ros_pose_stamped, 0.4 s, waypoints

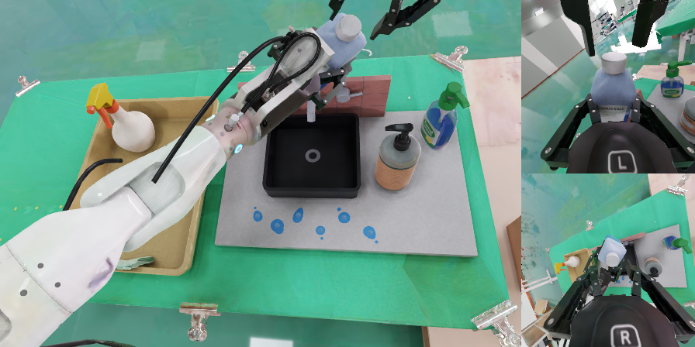R 559 -17 332, 31 34 -88, -23 -88 -42, 57. L 602 9 244, 81 -52 -26, -58 -67 -47, 61. Camera 142 -2 700, 43 22 -88, 11 -98 -19
right_pose: {position: {x: 0.5589, y: -0.0175, z: 0.3317}, orientation: {x: -0.959, y: 0.149, z: -0.133, w: 0.200}}
right_gripper: {position: 0.0574}
left_pose: {position: {x: 0.6025, y: 0.0091, z: 0.2445}, orientation: {x: 0.682, y: -0.407, z: 0.607, w: 0.021}}
left_gripper: {position: 0.0610}

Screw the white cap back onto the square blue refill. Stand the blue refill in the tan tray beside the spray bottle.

right_pose: {position: {x: 0.5131, y: -0.0582, z: 0.3641}, orientation: {x: -0.961, y: -0.112, z: -0.159, w: 0.194}}
right_gripper: {position: 0.0761}
left_pose: {position: {x: 0.5890, y: 0.0345, z: 0.2384}, orientation: {x: 0.696, y: -0.378, z: 0.610, w: 0.019}}
left_gripper: {position: 0.0213}
